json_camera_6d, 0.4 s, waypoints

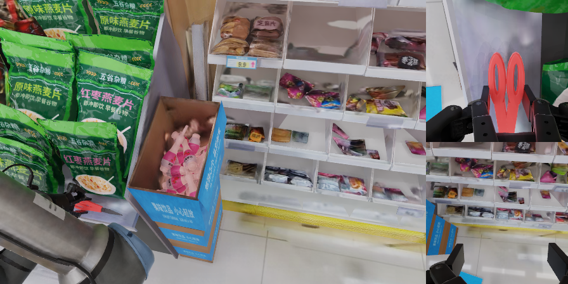R 391 -53 390, 9 5 99, 99 6 -10, 88. L -408 202 935, 23 16 96, 24 -97 11, 37. Camera 900, -6 -53 -84
{"right": {"position": [0.391, -0.053, 0.390], "rotation": [0.069, -0.997, 0.046, 0.993, 0.065, -0.098], "gripper": 0.088}, "left": {"position": [-0.408, 0.202, 0.935], "rotation": [-0.944, -0.204, 0.258, 0.238, -0.965, 0.108], "gripper": 0.037}}

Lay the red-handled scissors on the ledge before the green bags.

{"right": {"position": [0.391, -0.053, 0.390], "rotation": [0.069, -0.997, 0.046, 0.993, 0.065, -0.098], "gripper": 0.088}, "left": {"position": [-0.408, 0.202, 0.935], "rotation": [-0.945, -0.202, 0.257, 0.236, -0.966, 0.107], "gripper": 0.052}}
